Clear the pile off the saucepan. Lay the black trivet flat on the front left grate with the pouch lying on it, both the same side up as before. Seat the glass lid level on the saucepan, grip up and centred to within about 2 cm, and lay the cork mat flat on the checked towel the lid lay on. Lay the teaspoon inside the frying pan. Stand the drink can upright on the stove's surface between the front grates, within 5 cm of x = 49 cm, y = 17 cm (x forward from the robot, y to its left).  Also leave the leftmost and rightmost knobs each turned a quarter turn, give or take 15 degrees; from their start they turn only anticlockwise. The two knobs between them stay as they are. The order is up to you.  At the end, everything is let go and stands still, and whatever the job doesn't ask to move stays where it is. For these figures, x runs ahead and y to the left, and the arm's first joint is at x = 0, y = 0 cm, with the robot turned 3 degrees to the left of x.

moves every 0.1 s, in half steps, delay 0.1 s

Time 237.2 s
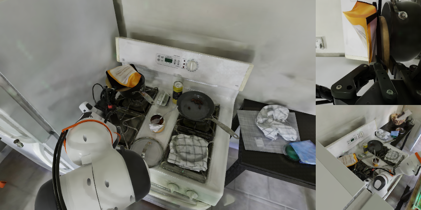C552 R443670412534502594498600499020e469596270

R505506511499510498490
R512498504499510498490
R512496499499508498518
R513496498499508498518
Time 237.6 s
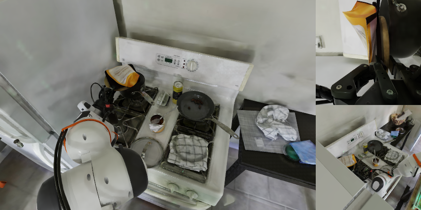C552 R441671415535502594498600498020e468599272

R513496498499508498518
R512498496499508498510
R505500477499508498500
R496500459499508498500
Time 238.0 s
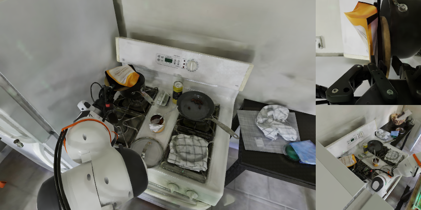C552 R441671415536502593498600498038e468599272

R478502452496502498500
R463504448496496498500
R454502469496486498500
R450498491494480499500
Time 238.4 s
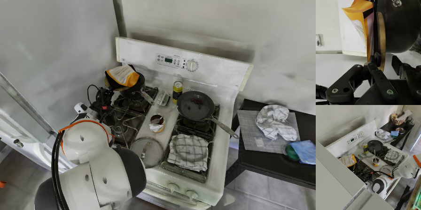C552 R436673412534503594497600497038e467599272

R453496506494476499500
R458496517496476501500
R475494513497484502500
R489496508498490501500
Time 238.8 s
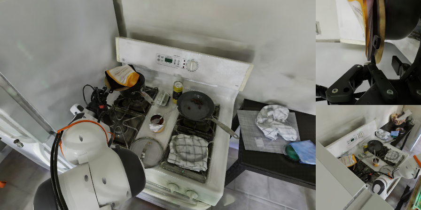C552 R429673413525505597499600495038e467599272

R495500503500494503462
R496500501500496503462
R497500500500498503465
R497500500500498503475
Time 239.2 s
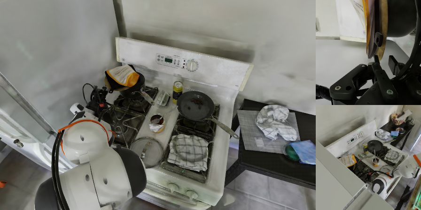C552 R428673414522506597499600494021e467599272

R497500500500498503484
R497502500500498503493
R497502500
hold
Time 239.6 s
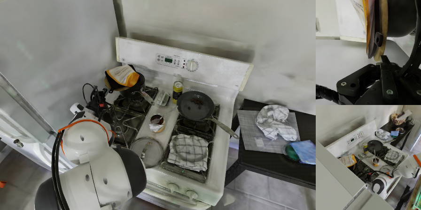C552 R428673414522506597499600494000e467599272

hold
hold
hold
hold
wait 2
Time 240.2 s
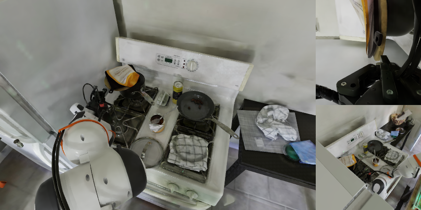C552 R428673414522506597498600494000e467599272

hold
hold
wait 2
R500500510500496500500
R498500518499494498500
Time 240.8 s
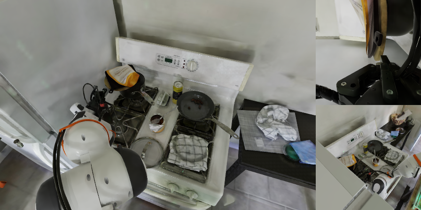C552 R428673414521506598498600494000e468599272

R502500528
R506498533
R505500535
R504500534
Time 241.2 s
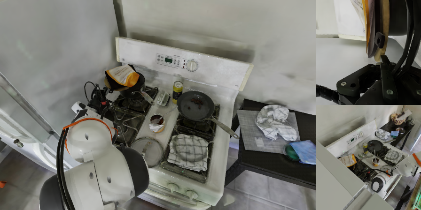C552 R428672416519507598498600494000e469600273

R503502535
R505502535
R507500537
R509500537
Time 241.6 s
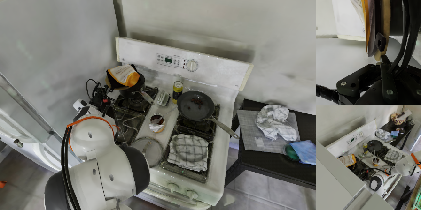C552 R429673420518507598497600494000e469602275

R509500537
R512500538
R512500531501502494540
R511500522501502494540
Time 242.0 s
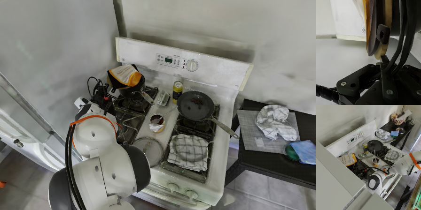C552 R429673424518507598496600494002e469604277

R509500516501502494538
R508498511499502496530
R505494511499500496521
R503496508499500496512
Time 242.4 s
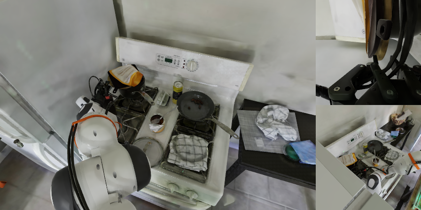C552 R430673425519507598496600494034e469605278

R500496507
R499498506
R498498504
R498498504
R498498504
R498498504
R498498504
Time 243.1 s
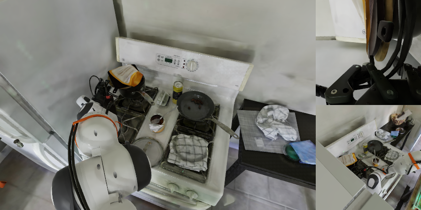C552 R430673426519507598496600494042e469605278

R498498504
R494494485
R489488466
R500484451500506500500
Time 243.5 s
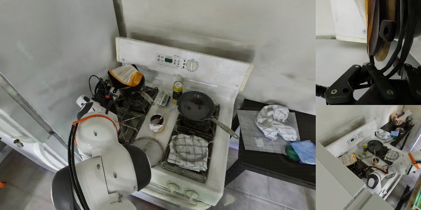C552 R430673426518507598498600494042e469605278

R518480438500510500500
R551476440500520500500
R576476444499526498500
R583478451497528500500
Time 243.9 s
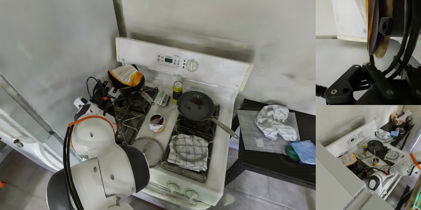C552 R429672423520507598498600493042e469603276

R581482455497528500500
R560484460499520498500
R542488466500514500500
R529490468500510500500
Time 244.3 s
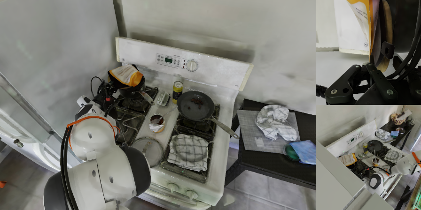C552 R438671420530508595497600493042e469600274

R525490470500508500500
R522490472500508500500
R522490472500508500500
R522490472500508500500
R522490472500508500500
R522490472500508500500
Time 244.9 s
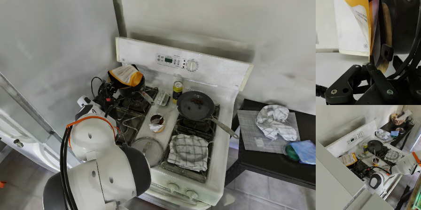C552 R439671420531508595497600492042e469600274

R516492474
R509494479
R504498488
R498502494
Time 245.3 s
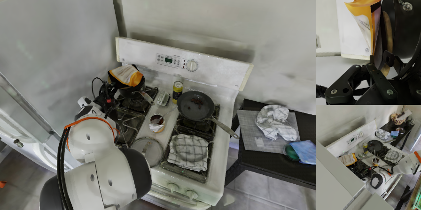C552 R441669417534508594497600493042e470598272

R497504500
R497504502
R495504503
R495504503
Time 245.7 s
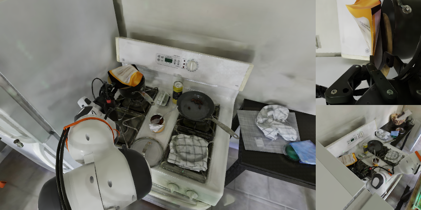C552 R442669416534508594497600493042e470597271

R495504503
R495504503
R498504504
R498504504
R498504504
R506504501
R515506497
R520506493
R525504490500498500500
R519500492
R513494494
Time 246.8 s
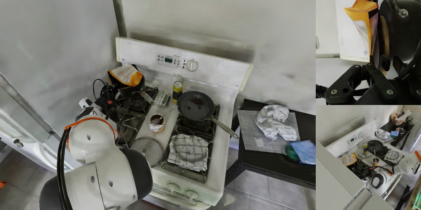C552 R444670415535509593497600492042e471597271

R504492495
R500492497503494500500
R500492497503494500500
R500492497504494502500
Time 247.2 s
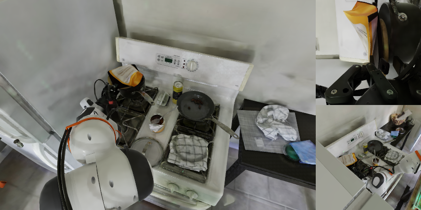C552 R445670415535509593497600491042e471596271

R500492497504494502500
R499492498504496502500
R500492500504496502500
R500492500504496502500
R500492500504496502500
R500492500504496502500
R500492500504496502500
R502494499
R502496499
hold
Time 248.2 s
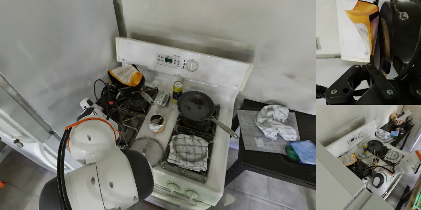C552 R445670415534508594497600493042e471596270

hold
hold
hold
R500500500500498500460
R500500500500498500460
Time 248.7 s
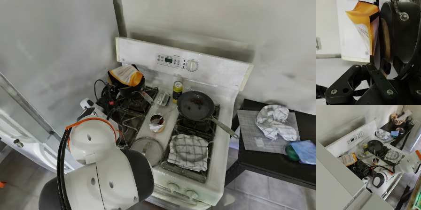C552 R445669414534507594497600493041e471596270

R500500500500498500461
R500500500498500501471
R500502500498500501480
R498502501498500501489
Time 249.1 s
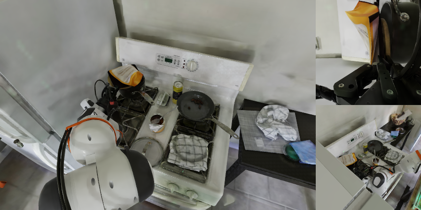C552 R445669414533507594497600494010e471596270

R497502500497500500490
R497502500497500500490
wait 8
R491504487
R484504474
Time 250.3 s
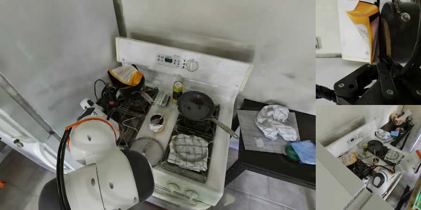C552 R445669414533507594497600493010e471595270

R478494459
R476486446
R479464432
R483442424
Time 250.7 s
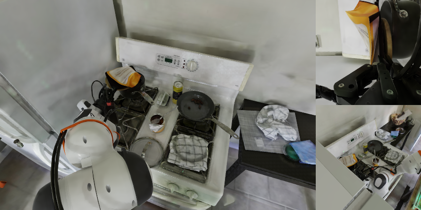C552 R442668410532509594497600492010e471593267

R488442396
R493444375506502498490
R495454354508502497490
R498462342508504497490
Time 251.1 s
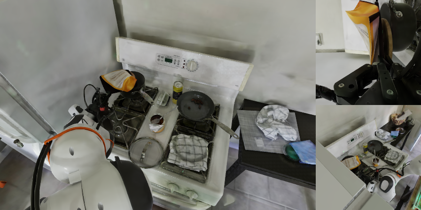C552 R437664397531512594496599489010e471586258

R499468339509506499490
R501468338512506499490
R500470341512506499490
R500472344513506501490
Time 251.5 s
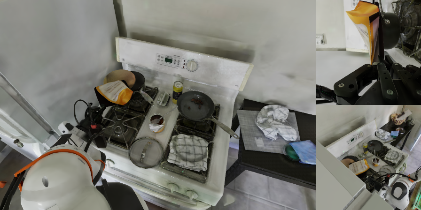C552 R434664375532513594497599487010e472578244

R500488351513506501490
R499504361514506500490
R502538396514504500490
R504566429514504500490
